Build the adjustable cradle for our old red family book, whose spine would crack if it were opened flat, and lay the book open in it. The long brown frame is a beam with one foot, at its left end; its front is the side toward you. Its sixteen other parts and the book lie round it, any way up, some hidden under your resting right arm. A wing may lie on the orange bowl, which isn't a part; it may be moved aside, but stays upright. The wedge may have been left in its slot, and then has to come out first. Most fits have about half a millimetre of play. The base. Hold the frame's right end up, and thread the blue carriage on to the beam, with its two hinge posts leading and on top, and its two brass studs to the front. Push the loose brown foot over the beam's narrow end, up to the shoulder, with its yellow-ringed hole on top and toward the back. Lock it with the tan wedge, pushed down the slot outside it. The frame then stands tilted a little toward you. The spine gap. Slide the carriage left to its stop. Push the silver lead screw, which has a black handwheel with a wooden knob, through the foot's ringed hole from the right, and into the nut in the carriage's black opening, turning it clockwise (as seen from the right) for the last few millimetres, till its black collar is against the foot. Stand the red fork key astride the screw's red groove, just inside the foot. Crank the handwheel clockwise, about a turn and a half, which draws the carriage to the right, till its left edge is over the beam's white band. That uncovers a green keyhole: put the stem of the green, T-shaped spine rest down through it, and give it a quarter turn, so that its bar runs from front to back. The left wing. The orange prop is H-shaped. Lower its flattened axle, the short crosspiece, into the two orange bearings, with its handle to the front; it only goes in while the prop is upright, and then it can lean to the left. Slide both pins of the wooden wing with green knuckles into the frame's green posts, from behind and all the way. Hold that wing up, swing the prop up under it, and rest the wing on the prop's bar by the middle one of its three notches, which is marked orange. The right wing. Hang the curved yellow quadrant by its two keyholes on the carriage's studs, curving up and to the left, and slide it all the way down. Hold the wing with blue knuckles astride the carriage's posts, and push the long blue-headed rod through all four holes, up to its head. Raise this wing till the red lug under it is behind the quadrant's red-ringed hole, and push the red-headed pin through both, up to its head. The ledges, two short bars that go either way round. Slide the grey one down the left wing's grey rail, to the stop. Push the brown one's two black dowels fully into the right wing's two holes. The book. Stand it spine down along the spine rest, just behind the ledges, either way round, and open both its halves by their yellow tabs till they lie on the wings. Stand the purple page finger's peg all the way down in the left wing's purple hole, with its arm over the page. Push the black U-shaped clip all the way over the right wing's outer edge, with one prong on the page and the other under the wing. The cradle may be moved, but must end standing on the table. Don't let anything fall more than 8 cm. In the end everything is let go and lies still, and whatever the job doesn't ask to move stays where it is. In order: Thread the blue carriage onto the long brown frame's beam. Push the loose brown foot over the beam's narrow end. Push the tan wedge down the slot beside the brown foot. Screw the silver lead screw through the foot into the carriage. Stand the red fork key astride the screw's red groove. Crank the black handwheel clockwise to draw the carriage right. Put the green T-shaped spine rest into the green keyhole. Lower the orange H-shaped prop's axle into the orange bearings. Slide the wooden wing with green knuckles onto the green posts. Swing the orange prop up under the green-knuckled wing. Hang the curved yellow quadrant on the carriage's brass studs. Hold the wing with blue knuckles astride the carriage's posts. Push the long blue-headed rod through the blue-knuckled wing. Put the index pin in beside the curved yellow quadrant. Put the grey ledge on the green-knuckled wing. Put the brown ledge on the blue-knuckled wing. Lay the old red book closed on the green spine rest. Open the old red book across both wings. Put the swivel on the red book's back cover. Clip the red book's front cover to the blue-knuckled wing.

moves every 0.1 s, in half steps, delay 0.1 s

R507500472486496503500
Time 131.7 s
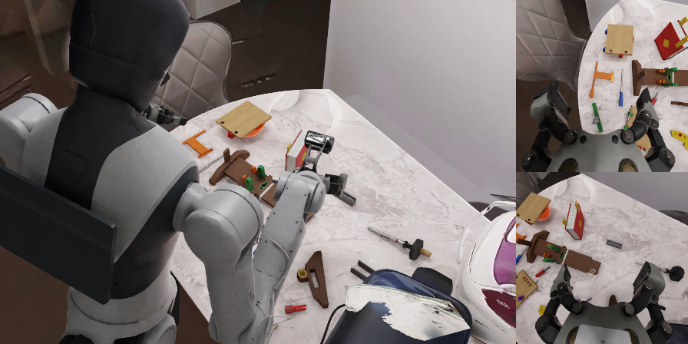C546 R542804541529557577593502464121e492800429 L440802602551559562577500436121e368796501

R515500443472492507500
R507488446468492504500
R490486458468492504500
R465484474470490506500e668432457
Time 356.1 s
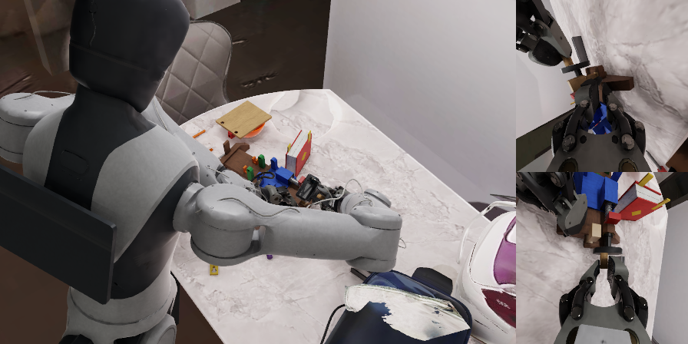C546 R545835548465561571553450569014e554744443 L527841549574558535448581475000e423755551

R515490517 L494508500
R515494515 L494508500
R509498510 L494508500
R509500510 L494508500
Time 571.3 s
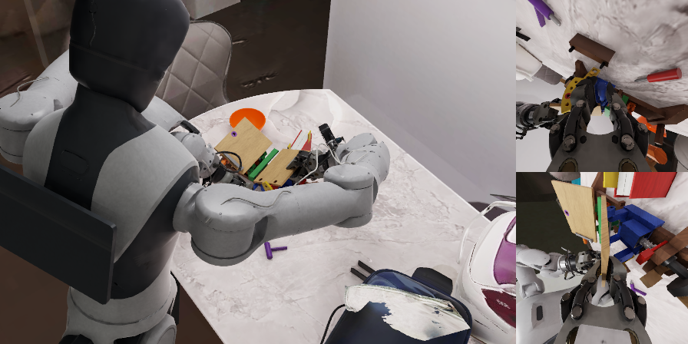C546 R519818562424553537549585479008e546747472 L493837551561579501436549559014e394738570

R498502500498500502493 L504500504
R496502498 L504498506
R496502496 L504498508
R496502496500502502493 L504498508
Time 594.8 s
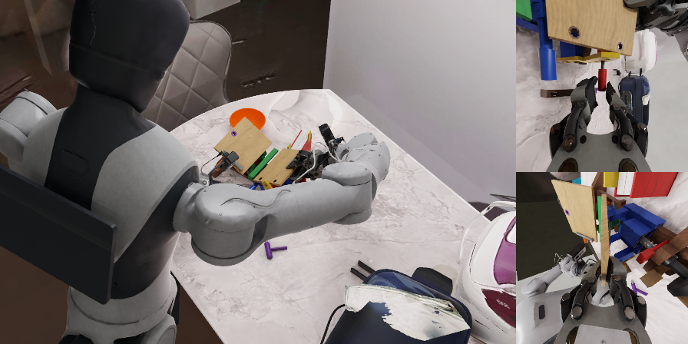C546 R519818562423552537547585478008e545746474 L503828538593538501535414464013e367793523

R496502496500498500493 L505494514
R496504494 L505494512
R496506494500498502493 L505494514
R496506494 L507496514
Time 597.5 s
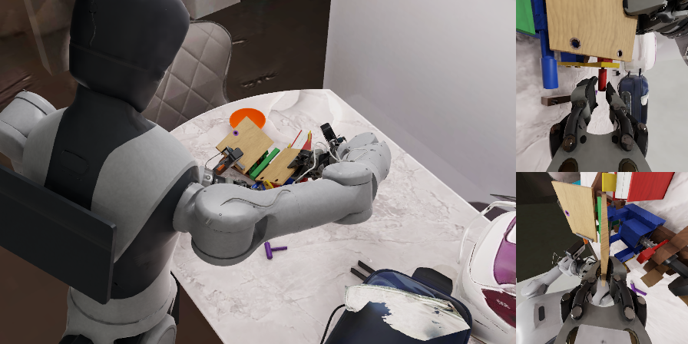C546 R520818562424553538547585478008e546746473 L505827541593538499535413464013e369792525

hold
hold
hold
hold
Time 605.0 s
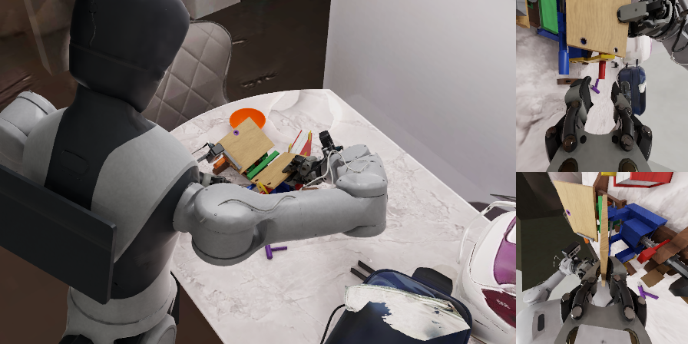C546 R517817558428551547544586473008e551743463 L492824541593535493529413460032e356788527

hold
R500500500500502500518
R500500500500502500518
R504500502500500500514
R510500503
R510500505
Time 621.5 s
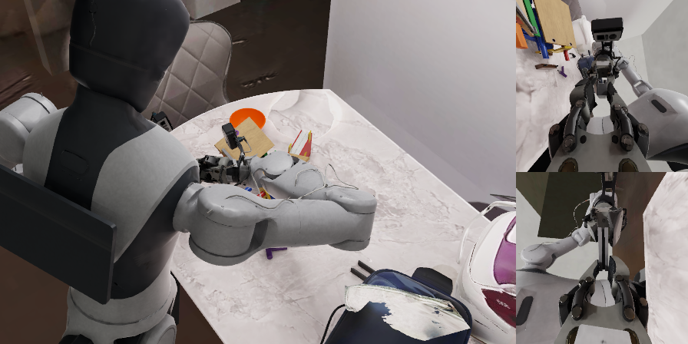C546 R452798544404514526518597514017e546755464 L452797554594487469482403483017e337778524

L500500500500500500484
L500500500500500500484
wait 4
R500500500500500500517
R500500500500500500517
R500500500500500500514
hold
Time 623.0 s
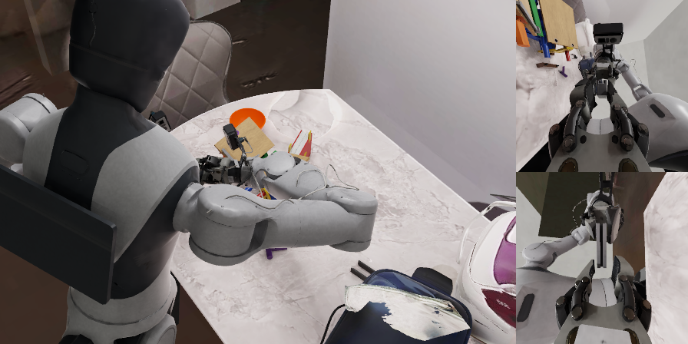C546 R454797542404513525517598514033e547755462 L452795554596493475489402486017e332774523

R548504497512530495500 L487458479489484529490
R538514496514536495500 L491464484489484529490
R526514493514536497500 L493474490489484529490
R520514493514534497500 L496478498489484529490
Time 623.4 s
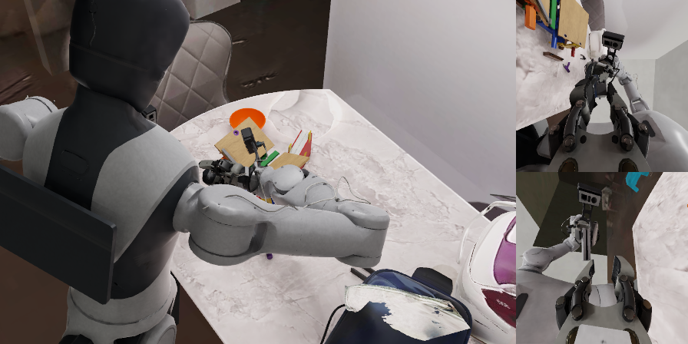C546 R463797543412512546524595520034e551754451 L450788551598513488513401495017e320760522

R518514493514534497500 L500484502489484529490
R518514495512536497500e495522448 L502486508491484528490e494486504
R518516493512536497500e492524452 L505488512489484529490e502500508
R520512495514536499500 L509488518489482527490
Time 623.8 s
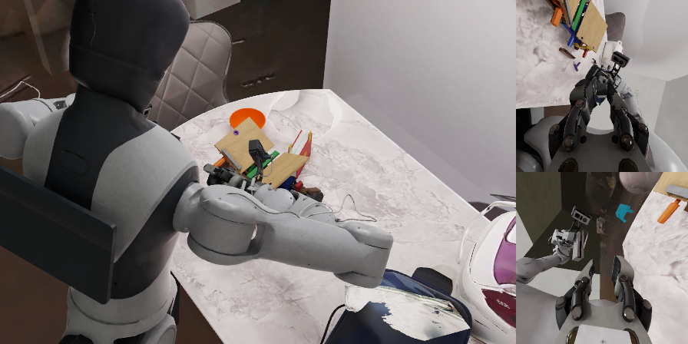C546 R467800544427508568532592524034e551757442 L449787553593536498536407508017e318754524

R518514495514534499500 L511488519491484526490
R518514495514534497500 L513490517491484524490
R516516495512534497500 L515490521491484524490
R514514495512534497500 L517490521491484526490
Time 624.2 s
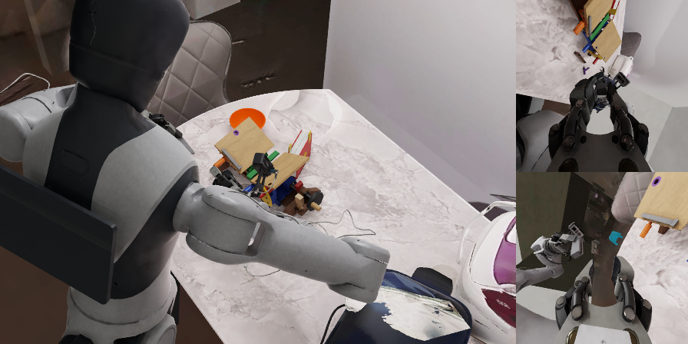C546 R472801544448500585541588525034e548761437 L450788557583556506554419522017e322757530

R510514495514534497500 L519488523491484524490e554512571
R502510494508518500500 L523488523491484522490e543456600
R496510494 L512502531494482530490
R502504500 L514504533494484530490
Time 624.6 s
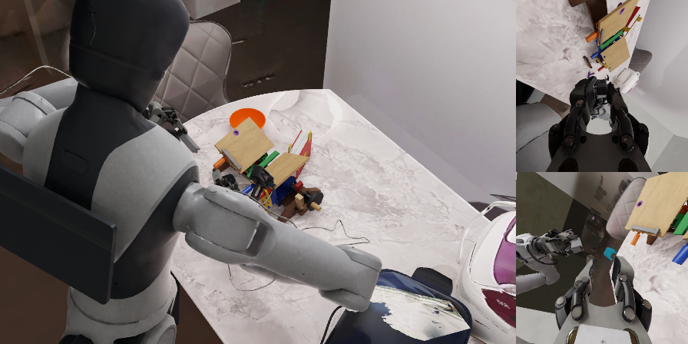C546 R474803544464494593546585524034e546767436 L452788562568573511565434537017e333759544

L520504531491484528490e570472576
Re496506492 L522508537489482529490
Re496506492 L524512539489484529490
L526518543489484529490
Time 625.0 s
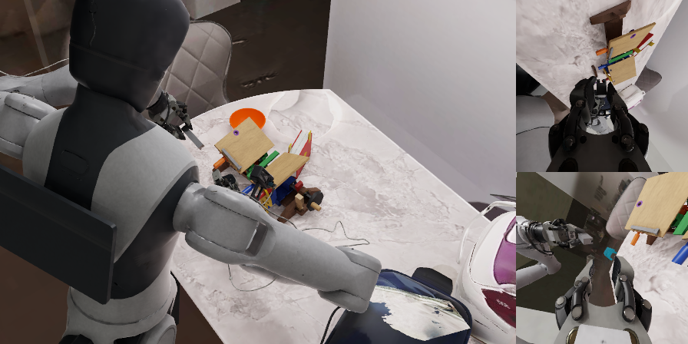C546 R474803544464493593546585524034e545767435 L455791568548587512573453550017e348754558

L526524547489482529490e579452552
L529530551489482527490e579446546
L527532559493484526490
L522524539495488518490
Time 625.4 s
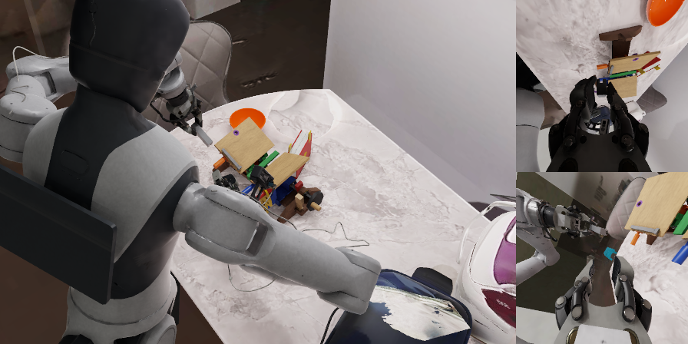C546 R474803544464494593546586524034e545767435 L459797578527596509573473563017e363747568

L518522529497492512490e545470516
L515526527497492512490e541464514
L514524529497494512490
L513520521496496508490
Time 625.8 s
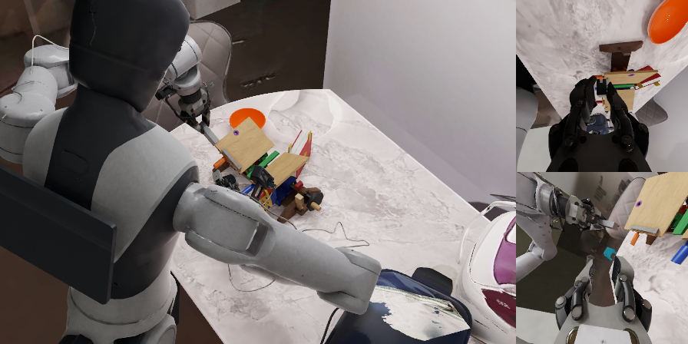C546 R474803544464494593546585524034e545767435 L463802584517598508571483568017e373742571

L511516517496494506490
L507508510e518466507
L504508506e508460508
L499508510
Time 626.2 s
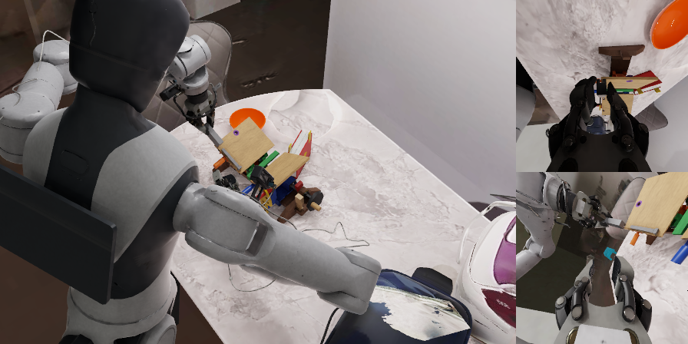C546 R474803544464494593546585524034e545767435 L465805586513599505570487570017e378739572

L498514506
L502514504
L502516502e508474504
L502514500e510468505
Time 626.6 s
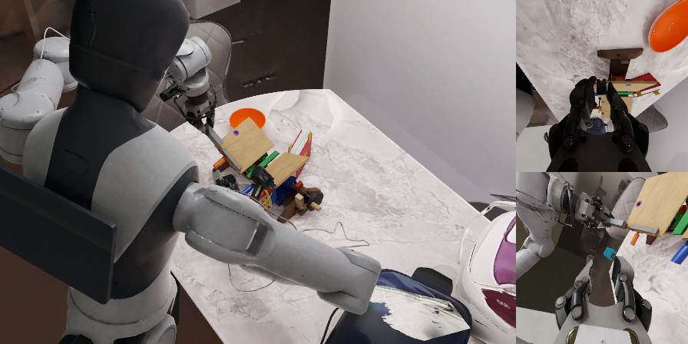C546 R474803544464494593546585524034e545767435 L465808587513599505570487570017e379737572

L498504508
hold
hold
hold
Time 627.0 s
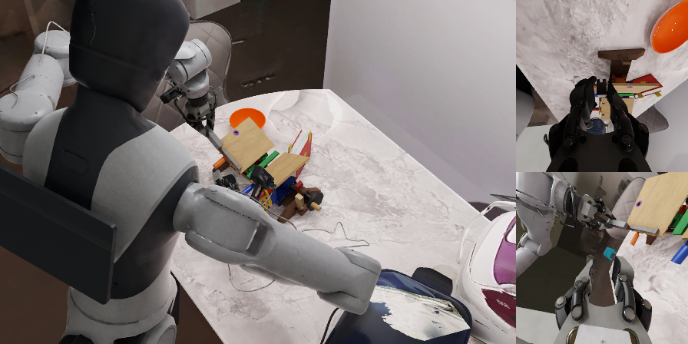C546 R474803544464494593546585524034e545767435 L465809588513599506570487570017e379734572

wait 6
L500502502
L500506504502500496490
L500506502502500492490
L498508500500500492490
L496506500e490492501
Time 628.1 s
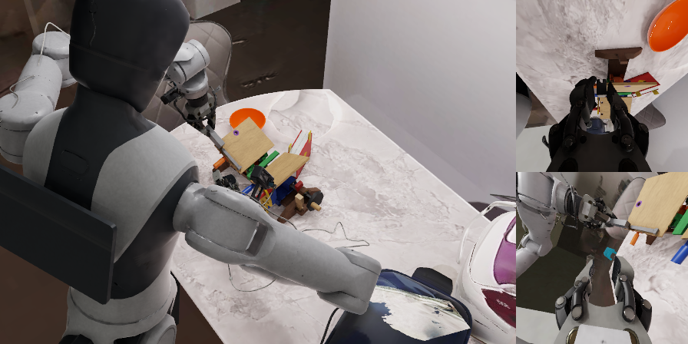C546 R474803544464494593546585524034e545767435 L466809588517598507569483570017e378734572

L496504500e498488502
L494502500
L496502500
L496502500
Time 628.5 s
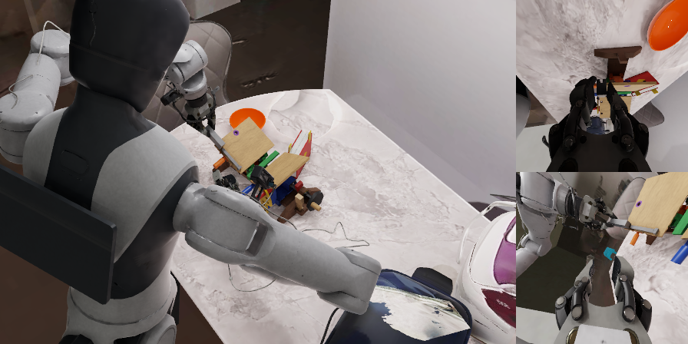C546 R474803544464494593546585524034e545767435 L466810588518598506569482570017e377733572

L496502500
L496504500
L496504500
L496502500
L496502500
L496502500
L496502500
L496502500
L494504494502492496490
L491504488503484490490
L493506488504490494490
L500504492
L504504494
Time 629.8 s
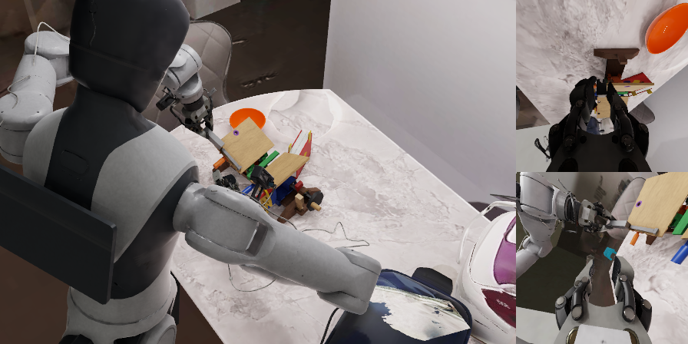C546 R474803544464494593546585524034e545767435 L465810587522597510563478574017e373734572

L504504492
L504504494
L504504494498502500490
L504502496e504488502
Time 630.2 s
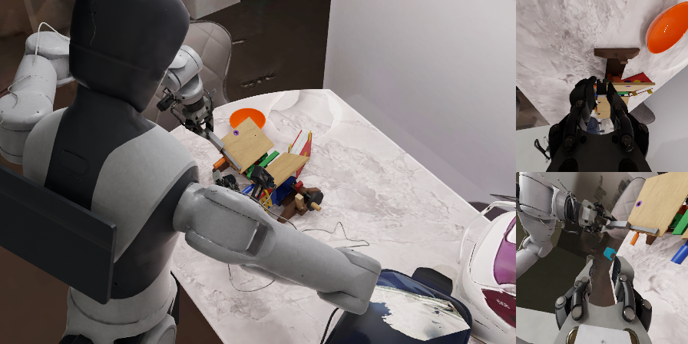C546 R474803544464494593546585524034e545767435 L465810587522597510563478574017e374734572

L504502500e504486502
L504500500
L504500500
L506502500
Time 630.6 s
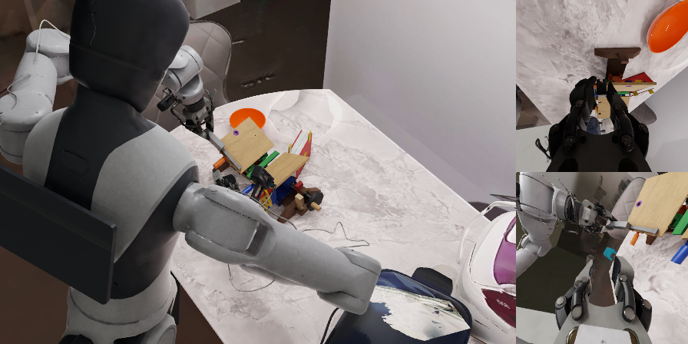C546 R474803544464494593546585524034e545767435 L465810586521597510564479574017e374732572

L506502500
L508502502
L506500502498504500490
L508502500496506502490
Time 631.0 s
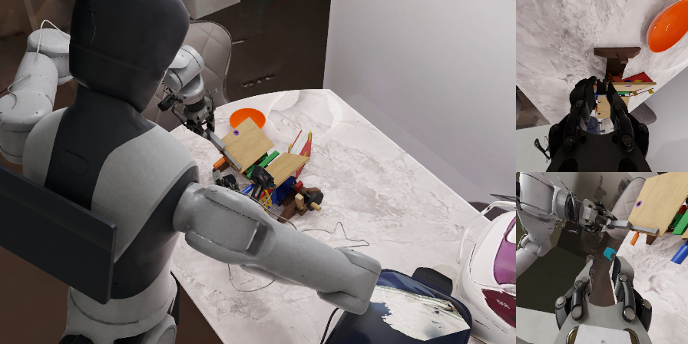C546 R474803544464494593546585524034e545767435 L466811587521597509564479574017e375732572

L510502499498508504490
L510504497498506502490e518484501
L508504498498506502490e516482501
L504502500
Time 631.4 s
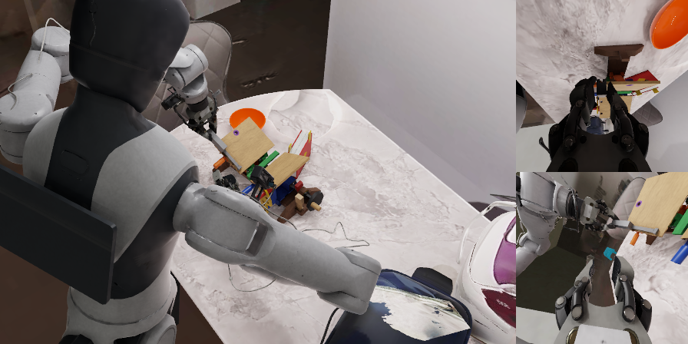C546 R474803544464494593546585524034e545767435 L467811586520598507568482571017e378731573

L504502498
L504502498
hold
hold
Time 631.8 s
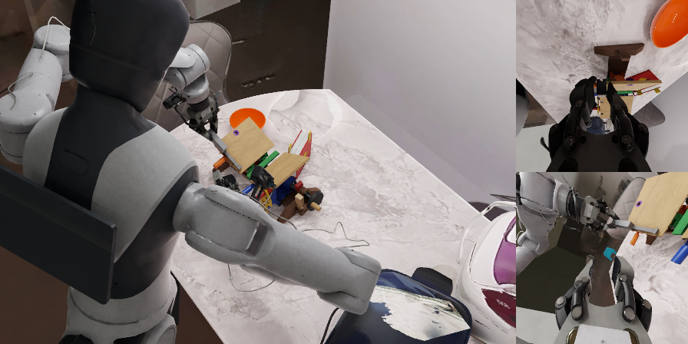C546 R474803544464494593546585524034e545767435 L467811586519598506569482570017e379730573

hold
L506502494498502500490
L507504490
L505502490
L508504492
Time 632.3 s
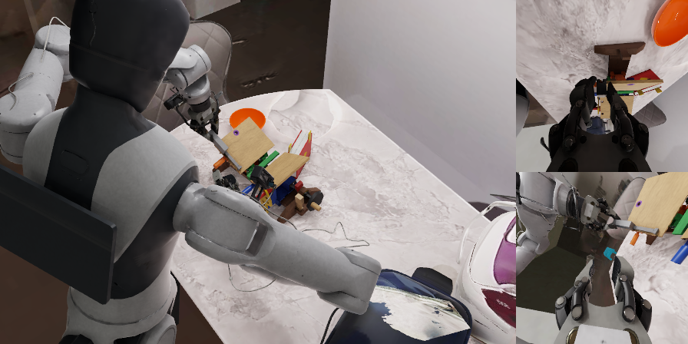C546 R474803544464494593546585524034e545767435 L468812586519598506570482570017e380730573

L508506492
L507506490e512488501
L507506490e512486501
L507504490
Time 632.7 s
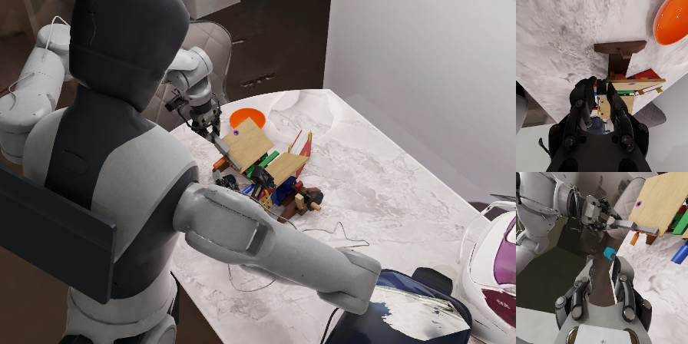C546 R474803544464494593546585524034e545767435 L469813585519598506569482570017e381729573

L507504490
L506502492
L504502494
L502502494
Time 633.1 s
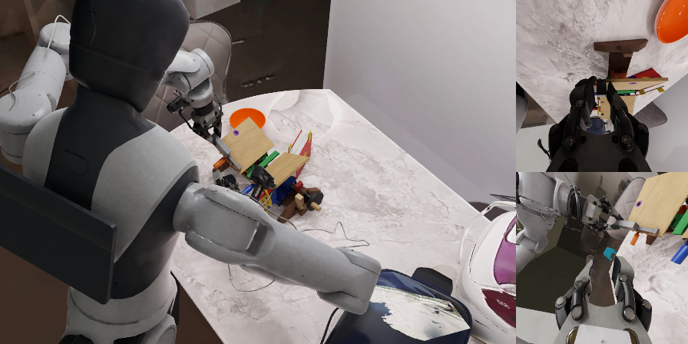C546 R474803544464494593546585524034e545767435 L470813584519598506570482569017e383729573

L502500494
L502500494
L502500494
L502500494
L502500494
L502500496
L502500496
L502500496
L502500496
L502500496
L502500496
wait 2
L507504490
L513508483
L515512483
L515512489
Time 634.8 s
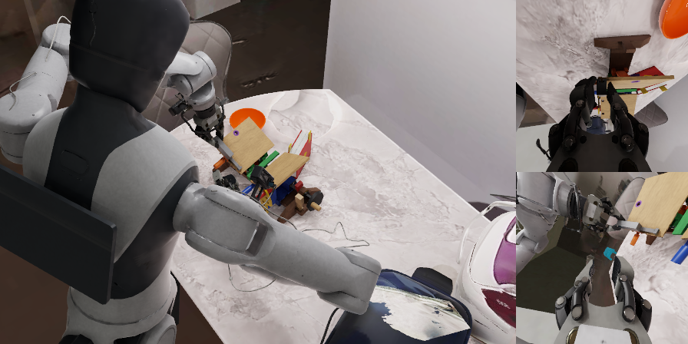C546 R474803544464494593546585524034e545767435 L472814581519598505570483569017e384729573

L514514491
L512514491
L506508498
L506508498
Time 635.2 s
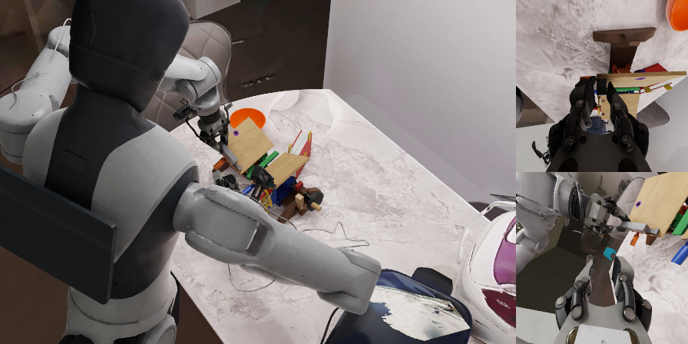C546 R474803544464494593546585524034e545767435 L475816579519598505570483569017e387731572

L506508496
L506508496e512494499
L506508496e514492499
L506508498
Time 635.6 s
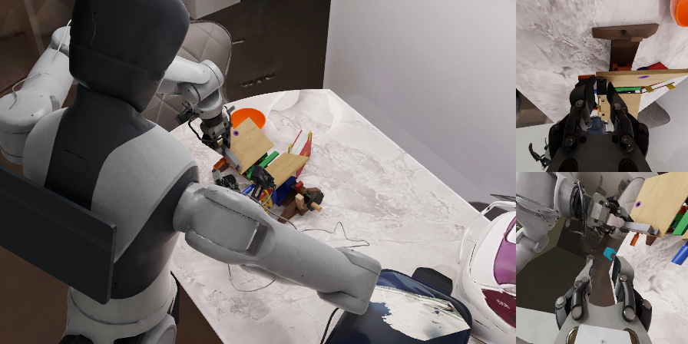C546 R474803544464494593546585524034e545767435 L477818577519598505570483569017e389731572

L508506498
L506506500
L502502502
L500502504
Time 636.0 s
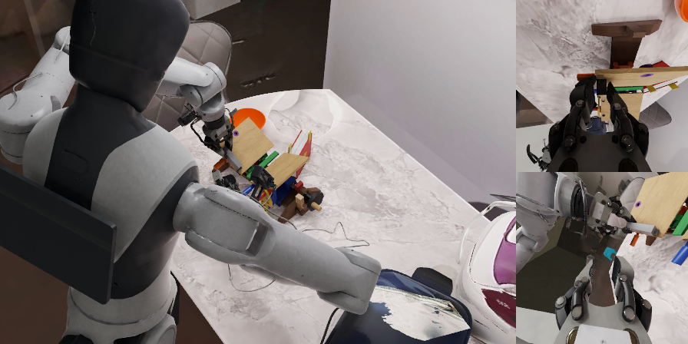C546 R474803544464494593546585524034e545767435 L478818576519598505570483569017e391731572

L500502504
L500502504
L500502504
L500502504
L500502504
L500502504
L500502504
L500502504
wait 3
L500500502500498500518
L500500500500500500518
L500500502502500502515
L498498508
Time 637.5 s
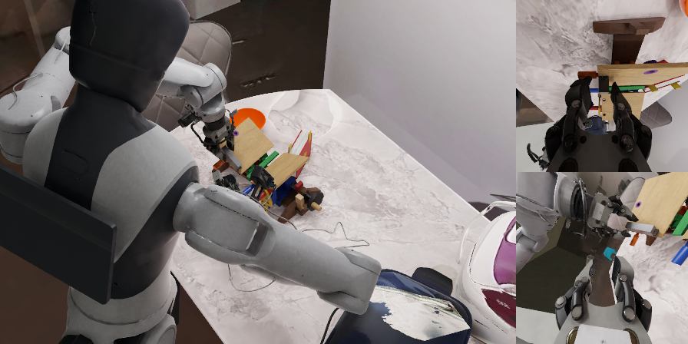C546 R474803544464494593546585524034e545767435 L478819575519598504570484569032e391731572

L499498510
L499498514
L499498512
L499498512
L499498512
L499498512
L499496512
L499496512
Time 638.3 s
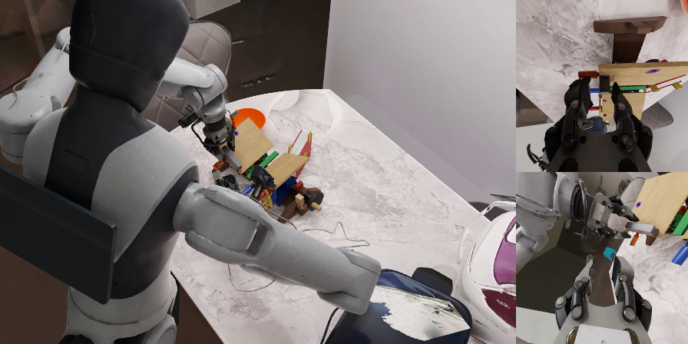C546 R474803544464494593546585524034e545767435 L478819574518598504570484569034e391731572

L498498508
L498498508
L498498508
L500498506
L498498506
L498498506
L500498506
L500498506
L498498506
L498498506
L500498506
R519506479497494488500 L498486506
R540510456497486476500 L494474504
R540506462499490478500 L496476504
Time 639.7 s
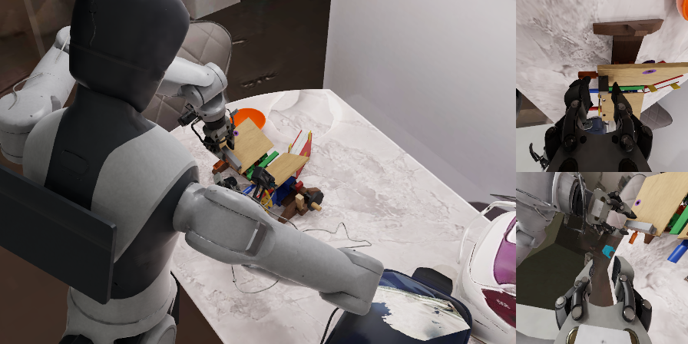C546 R476804541460497592550583525034e546765432 L477817575518598505570484569034e391730572

R540510468499490476500 L498456504
R536514464497484472500 L496434502
R535510476497490480500 L500442504
R533512480499490478500 L502474504
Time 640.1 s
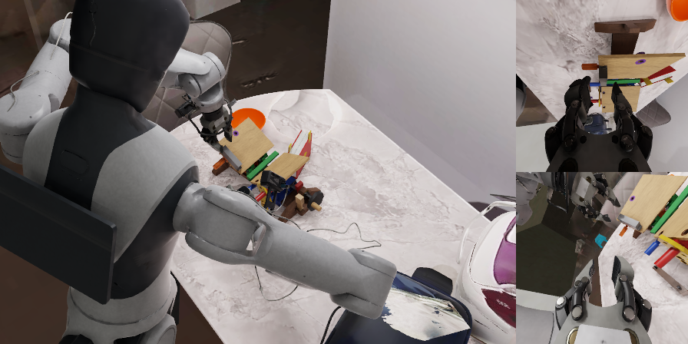C546 R483807534452506587561574528034e549755425 L476809575518598505570484569034e389726572

R533522474498484470500 L500494504
R541530476496484466500 L500496504
R541530482496482464500 L500496504
R537530486496482464500 L500496504
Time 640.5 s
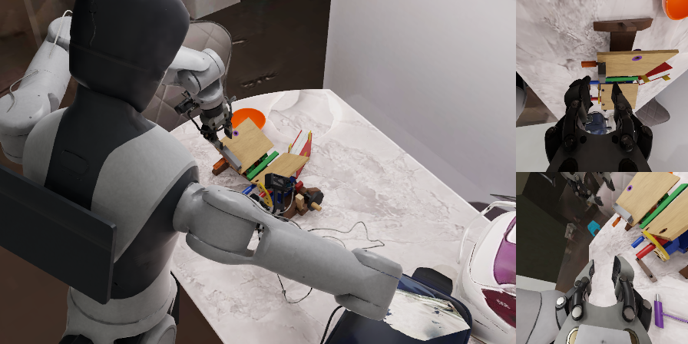C546 R489812528444519581572560535034e550750421 L477807575518598505570484569034e389724572

R540530490498484466500 L500496504
R538530490498482466500 L500496502
R536530490496482464500
R534530496498482466500
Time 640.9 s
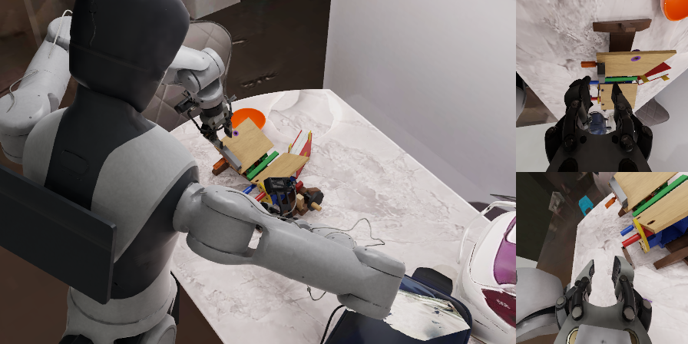C546 R495820525441536572579542545034e551747420 L476807575518598506570483569034e388724572

R532530498498482466500
R528534503496482466500 Le496510500
R522534507498482466500 Le496510500
R519538515498482466500e501520520 L500504498
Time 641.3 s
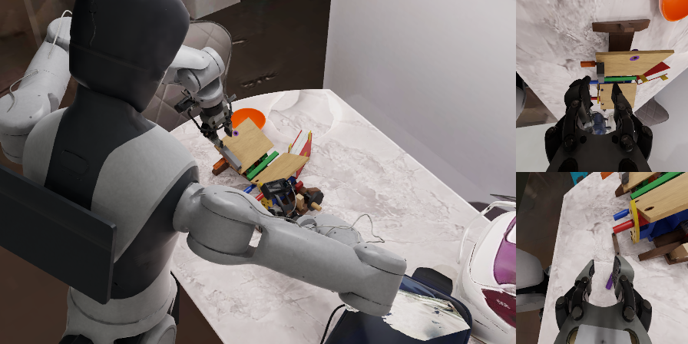C546 R502828523443553562581522555034e552747422 L477806575518598506570483569034e388725572

R515542519498482466500e499524528
R503540524499484474500
R497534522497488482500
R497524522499490486500
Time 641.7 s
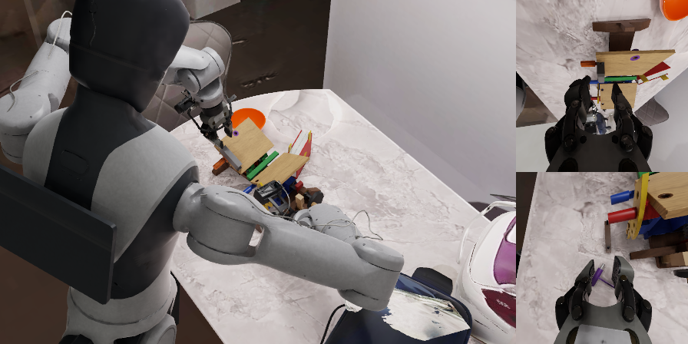C546 R505837526449566555577506564034e552750427 L477806575518598506570483569034e388725572

R497520518499492488500
R497512510500496492500
R494508508
R492510508
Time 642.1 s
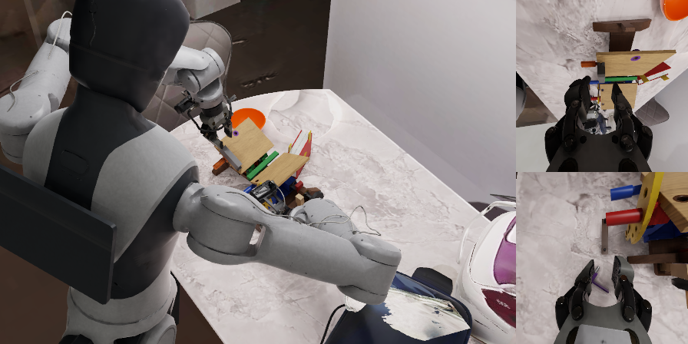C546 R505840529452570552574501567034e552752431 L476807575518598506570483569034e388725572

R490512509
R490512507
R490512507
R490512507
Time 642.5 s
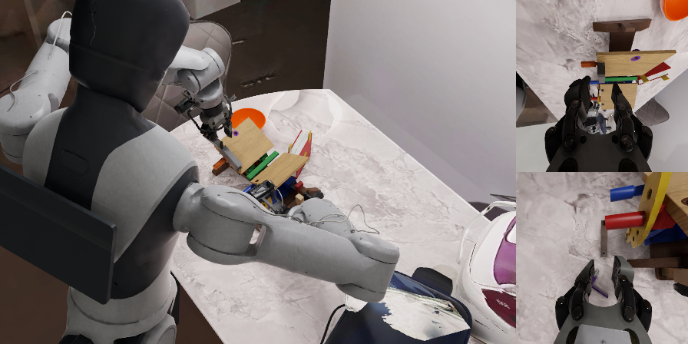C546 R504842531452570552574500567034e551754433 L476807575518598506570483569034e388726572

R492508504
R494504500
hold
hold
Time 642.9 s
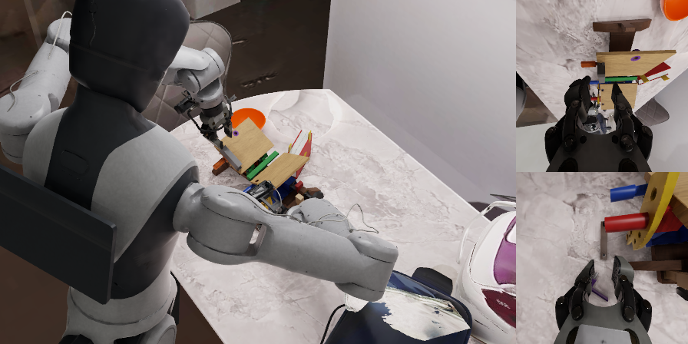C546 R503843532452570552574501567034e551755435 L476807575518598506570483569034e388726572

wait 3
R494510506
R493516510
R490516509
R492512508
R492510508
